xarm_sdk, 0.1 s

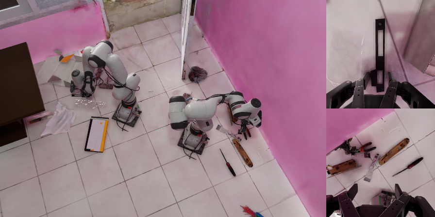R 63 -592 313, -1 0 -100, -98 -21 1, 89. L -43 714 10, 0 1 -100, 90 43 0, 48. Camera -909 -379 2214, 41 17 -90, 39 -92 1
right.set_servo_cartesian([63.2, -592.4, 313.1, 179.6, 0.1, -77.6])
right.set_gripper_position(850)
left.set_servo_cartesian([-43.4, 714.3, 10.3, 179.7, -0.2, 115.6])
left.set_gripper_position(462)

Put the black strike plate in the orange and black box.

right.set_servo_cartesian([63.1, -592.5, 313.0, 179.6, 0.0, -77.6])
left.set_servo_cartesian([-43.7, 713.2, 8.2, 180.0, -0.1, 115.5])
left.set_gripper_position(426)
